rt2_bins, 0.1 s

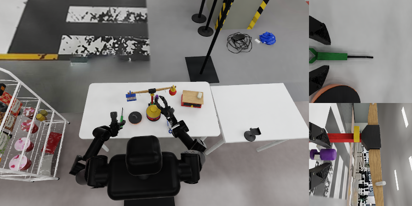R 632 -117 178, 88 46 11, 46 -89 -1, 32. L 485 230 50, 65 -3 -76, -4 -100 0, 41. Camera -103 -36 1395, 49 -3 -87, -5 -100 1

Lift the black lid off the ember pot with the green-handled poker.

0 125 127 128 128 128 128 155 131 128 124 128 128 128 127
